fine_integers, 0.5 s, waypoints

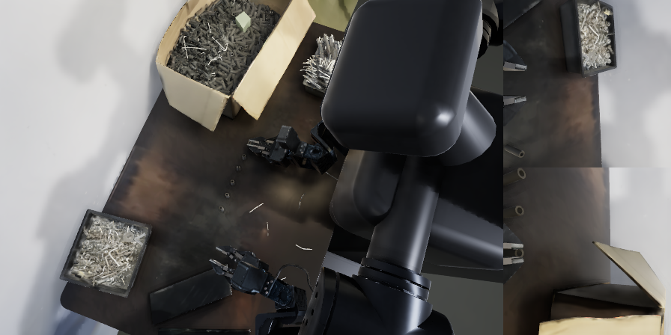R 268 -94 25, 91 0 -42, -1 -100 -1, 8. L 230 239 122, 87 -8 -49, -9 -100 0, 26. Camera 162 197 953, 9 -23 -97, -93 -36 0
26848,-9359,2539,-26419,142,-16977,830,23006,23924,12182,26714,-1282,15630,2614

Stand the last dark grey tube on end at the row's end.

26846,-9398,2506,-26440,125,-16937,2700,22996,23932,12184,26709,-1271,15641,2682
